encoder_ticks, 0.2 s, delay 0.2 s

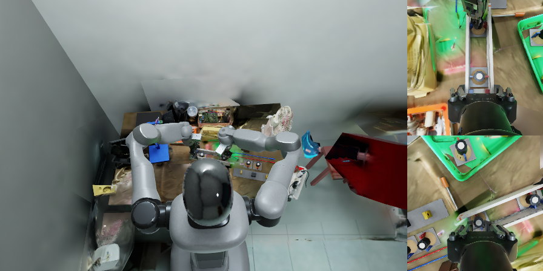R joints 5 61 -77 82 -12 -3 -63, 456 -134 38, -1 0 -100, 61 79 0, 28. L joints 161 77 -71 -63 -55 9 39, 502 31 26, -7 -25 -96, -96 27 0, 65. Camera -193 9 1502, 49 -1 -87, -6 -100 -2
2107,2737,1171,2979,1908,2010,1330,28,3885,2925,1243,1330,1418,2151,2492,65

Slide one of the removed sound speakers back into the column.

2108,2737,1173,2981,1909,2006,1328,43,3885,2926,1243,1330,1418,2151,2492,24
